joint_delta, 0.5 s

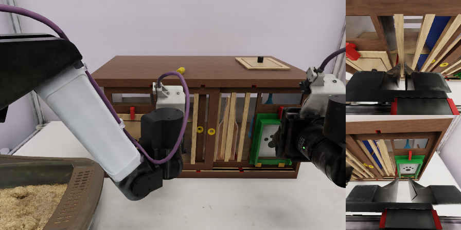R joints 28 53 15 32 27 3, 312 -229 177, 100 1 -9, 1 -100 0, 31. L joints -52 114 49 64 -54 0, 392 32 139, 100 4 0, 4 -100 -1, 11. Camera -145 6 425, 92 2 -40, 2 -100 0

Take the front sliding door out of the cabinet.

R500500500500500500499 L492504517499500502489
